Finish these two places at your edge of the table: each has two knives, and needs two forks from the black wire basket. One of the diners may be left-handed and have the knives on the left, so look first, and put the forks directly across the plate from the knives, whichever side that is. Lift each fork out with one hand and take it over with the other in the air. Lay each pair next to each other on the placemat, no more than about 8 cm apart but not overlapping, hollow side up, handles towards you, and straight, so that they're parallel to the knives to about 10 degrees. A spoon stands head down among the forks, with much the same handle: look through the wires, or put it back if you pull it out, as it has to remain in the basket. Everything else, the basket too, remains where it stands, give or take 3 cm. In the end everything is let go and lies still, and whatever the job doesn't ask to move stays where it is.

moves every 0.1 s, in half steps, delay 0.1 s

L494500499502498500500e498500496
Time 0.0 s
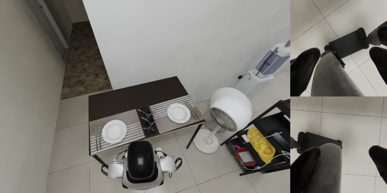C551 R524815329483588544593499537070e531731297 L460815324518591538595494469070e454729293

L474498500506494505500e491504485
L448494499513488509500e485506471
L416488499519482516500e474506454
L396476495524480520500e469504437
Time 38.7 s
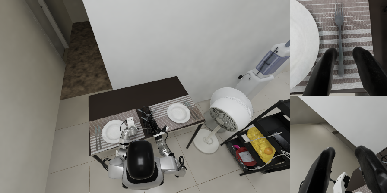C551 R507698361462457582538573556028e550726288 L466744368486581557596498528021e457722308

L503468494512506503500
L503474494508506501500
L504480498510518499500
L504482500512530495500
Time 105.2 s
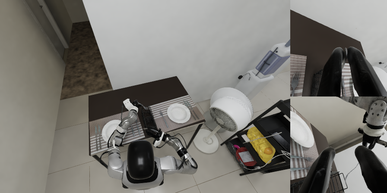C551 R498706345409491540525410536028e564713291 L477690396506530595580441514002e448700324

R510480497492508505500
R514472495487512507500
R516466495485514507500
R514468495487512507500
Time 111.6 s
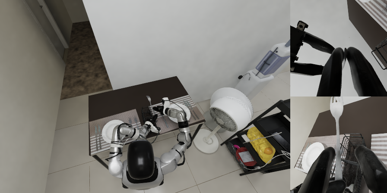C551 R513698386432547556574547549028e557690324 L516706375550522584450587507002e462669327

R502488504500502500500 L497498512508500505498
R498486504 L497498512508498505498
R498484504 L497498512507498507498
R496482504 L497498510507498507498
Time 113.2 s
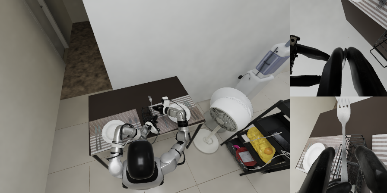C551 R513696387432547556574547548028e555690326 L516709375549525584441580510002e465668327

L499496506
hold
hold
hold
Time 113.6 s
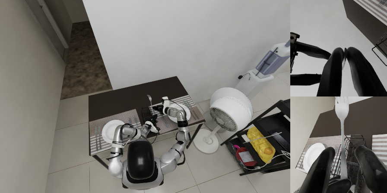C551 R513696387433547557574547548028e555690326 L516708376548524584441580511002e465668327

hold
L500500498
L498500498498498498498
L496498496489494493498
L495496493481490488498
L491494489470484481498
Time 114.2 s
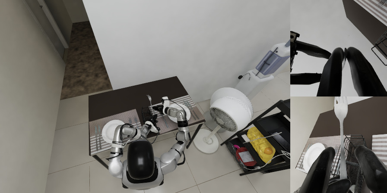C551 R513696387433547557574547548028e555690326 L515708376547525585442581508002e465668327

L489490487466482479498
L489488485462480477498
L493488483462482477498
L493488485460482476498
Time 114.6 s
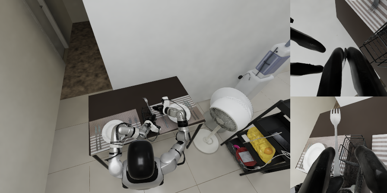C551 R513696387433547557574547548028e555690326 L513707375540535584450586488002e462666326

L491484485462480477498
R502500498 L493484485462480477498
R504500498502500500500 L491482487462480477498
R508498495508496495500 L489482491462480475498
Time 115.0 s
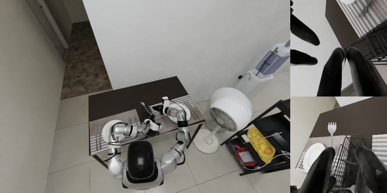C551 R513696387433547557574547548028e556689326 L510705373534551579466585460002e458663325

R515498493513492489500 L489482489462480475498
R523500490520486482500 L491482489462480475498
R527504486522484478500 L489482489462480475498
R528506482524482474500 L489480489462480475498
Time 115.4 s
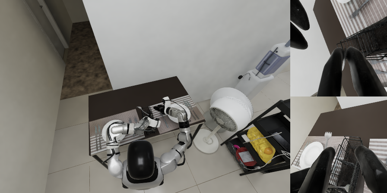C551 R516694386432546557573538556028e558688324 L506704372531564570483576438002e455662324

R528504480527480472500 L489478491464480475498
R524504480529478470500 L489478491464480475498
R520506480529478470500 L489478491464480475498
R518506478531478471500 L487478491462480475498
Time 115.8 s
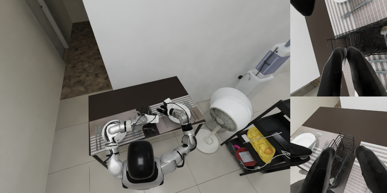C551 R520694382432546557570516569028e563686318 L503702371531574559501562421002e452661324

R516504477531476471500 L487478491462480475498
R512504477531476471500 L489478491464480475498
R510502477533478471500 L489476491466480475498
R508504475533478471500 L491478491468482477498
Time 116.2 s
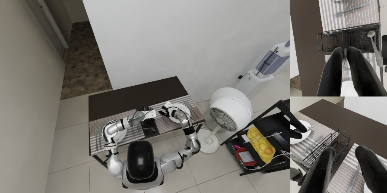C551 R523694378432547557560491579028e567685313 L500700370534582546519542411002e451660323

R504498474533476473500 L493478493470484477498
R502494476535476473500 L495480493472486479498
R500496476535478473500 L495480493474486482498
R498498476533478473500 L497482494477488484498
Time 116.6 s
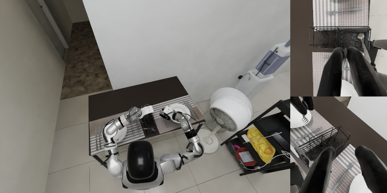C551 R523695374432548556547471583028e569684308 L498698369538585536532524408002e451659323

R494496475535478473500 L497486494479490484498e502504502
R492498475535478471500 L497490494481490486498
R492500475535478471500 L498490496483492488498
R488498477535478473500 L500490496487494489498
